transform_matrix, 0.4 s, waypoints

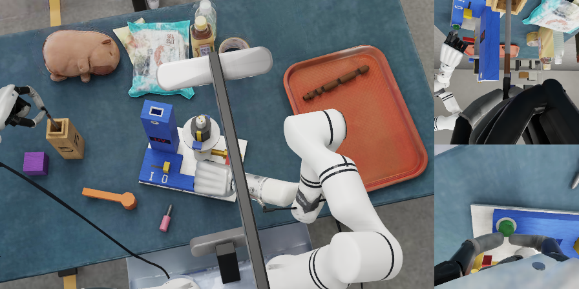R 289 -22 60, 13 -4 -99, 33 94 1, 6, tips 4 100 114, -12 108 146, -14 79 83, -30 81 74, -49 81 77. L 482 327 292, 4 -86 -52, 100 5 -1, 6, tips 2 96 114, 26 106 140, 27 71 84, 38 79 72, 51 86 60. Camera -53 46 1417, 31 -7 -95, -22 -98 0
right matrix: -0.934 0.331 0.134 0.289 0.329 0.944 -0.038 -0.022 -0.139 0.009 -0.990 0.060; gripper: 0.006; thumb: 0.004 0.100 0.114; index: -0.012 0.108 0.146; middle: -0.014 0.079 0.083; ring: -0.030 0.081 0.074; little: -0.049 0.081 0.077
left matrix: -0.032 0.999 0.037 0.482 0.515 0.048 -0.856 0.327 -0.857 -0.009 -0.516 0.292; gripper: 0.006; thumb: 0.002 0.096 0.114; index: 0.026 0.106 0.140; middle: 0.027 0.071 0.084; ring: 0.038 0.079 0.072; little: 0.051 0.086 0.060

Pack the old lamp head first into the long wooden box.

right matrix: -0.934 0.332 0.133 0.289 0.330 0.943 -0.038 -0.021 -0.138 0.008 -0.990 0.060; gripper: 0.005; thumb: 0.004 0.100 0.115
left matrix: -0.039 0.999 0.038 0.481 0.511 0.053 -0.858 0.328 -0.859 -0.014 -0.512 0.241; gripper: 0.000; index: 0.026 0.107 0.140
